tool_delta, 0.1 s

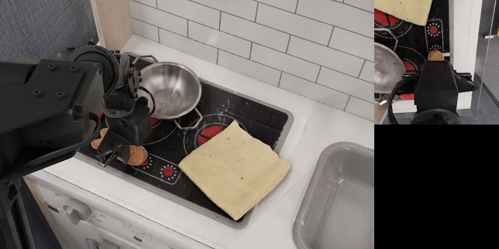R -80 580 349, 0 100 -1, -51 -1 -86, 19. Camera 598, 0 83 55, 100 0 0

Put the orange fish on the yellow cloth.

R500499491501500500481
